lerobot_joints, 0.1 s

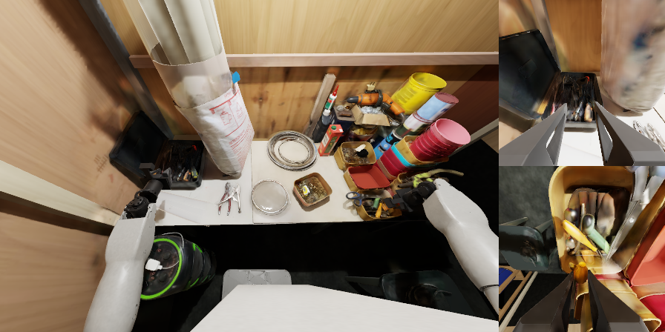R joints 6 -49 -4 75 51 19 72, 441 -667 120, 6 -12 -99, 99 13 5, 22. L joints -19 23 14 -107 24 20 5, 546 444 268, 95 3 -31, 3 -100 0, 44. Torso joints -97. Base. Head 0 56. Camera 160 59 872, 56 0 -83, 0 -100 0
{"right_j1.pos": 5.7, "right_j2.pos": -49.3, "right_j3.pos": -4.3, "right_j4.pos": 75.3, "right_j5.pos": 51.3, "right_j6.pos": 18.9, "right_j7.pos": 71.6, "right_grip.pos": 25, "left_j1.pos": -18.6, "left_j2.pos": 22.9, "left_j3.pos": 14.4, "left_j4.pos": -106.9, "left_j5.pos": 24.5, "left_j6.pos": 20.4, "left_j7.pos": 4.7, "left_grip.pos": 49, "t1.pos": -97.1, "forward.pos": 0.0, "left.pos": 0.0, "turn_left.pos": 0.0, "pan.pos": 0.0, "tilt.pos": 55.8}

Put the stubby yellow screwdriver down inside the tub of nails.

{"right_j1.pos": 6.0, "right_j2.pos": -49.3, "right_j3.pos": -4.4, "right_j4.pos": 75.9, "right_j5.pos": 51.3, "right_j6.pos": 17.9, "right_j7.pos": 72.1, "right_grip.pos": 0, "left_j1.pos": -18.6, "left_j2.pos": 22.9, "left_j3.pos": 14.4, "left_j4.pos": -106.9, "left_j5.pos": 24.5, "left_j6.pos": 20.4, "left_j7.pos": 4.7, "left_grip.pos": 49, "t1.pos": -97.1, "forward.pos": 0.0, "left.pos": 0.0, "turn_left.pos": 0.0, "pan.pos": 0.0, "tilt.pos": 55.7}
